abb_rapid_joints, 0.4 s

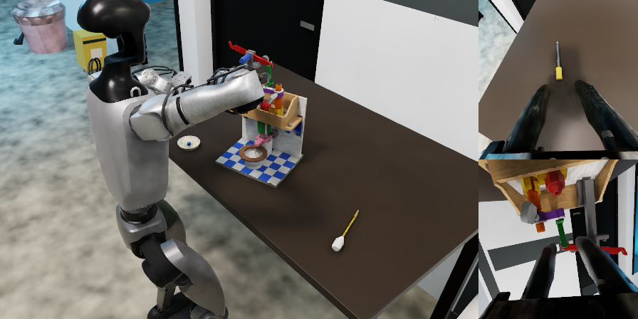R joints -112 -66 106 -35 -62 15 42, 351 -27 287, 88 38 -30, -39 92 2, 30. L joints -9 55 4 -3 -80 54 48, 302 323 49, 56 33 -76, 44 -90 -7, 37. Camera -293 -829 783, 47 65 -60, 81 -58 0
T_ROB_R: MoveAbsJ [-111.9,-65.7,106.5,-35.3,-62.0,15.5,42.5], vmax, fine, tool0;
T_ROB_R: g_MoveTo 30.2;
T_ROB_L: MoveAbsJ [-9.1,54.7,4.2,-2.5,-80.1,53.9,47.9], vmax, fine, tool0;
T_ROB_L: g_MoveTo 36.7;

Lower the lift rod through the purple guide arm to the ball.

T_ROB_R: MoveAbsJ [-111.9,-65.8,106.5,-35.2,-62.0,15.5,42.5], vmax, fine, tool0;
T_ROB_R: g_MoveTo 29.9;
T_ROB_L: MoveAbsJ [-9.5,55.1,3.8,-1.0,-79.0,53.4,46.5], vmax, fine, tool0;
T_ROB_L: g_MoveTo 36.3;
